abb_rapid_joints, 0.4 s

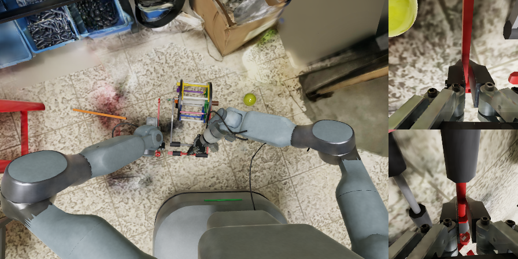R joints -10 82 -86 59 -112 24 39, 224 138 65, -49 53 -69, -80 6 60, 10. L joints -5 -37 98 -94 -128 26 -33, 255 287 65, -14 -2 -99, -7 -100 3, 7. Camera 293 200 1105, 5 -9 -100, -1 -100 9
T_ROB_R: MoveAbsJ [-9.7,81.6,-85.9,59.2,-111.9,24.1,38.5], vmax, fine, tool0;
T_ROB_R: g_MoveTo 9.9;
T_ROB_L: MoveAbsJ [-4.6,-37.0,98.1,-94.2,-128.4,25.8,-32.7], vmax, fine, tool0;
T_ROB_L: g_MoveTo 6.6;

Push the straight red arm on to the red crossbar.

T_ROB_R: g_MoveTo 0.0;
T_ROB_L: MoveAbsJ [-4.9,-38.6,98.0,-94.0,-129.8,25.2,-34.0], vmax, fine, tool0;
T_ROB_L: g_MoveTo 0.0;
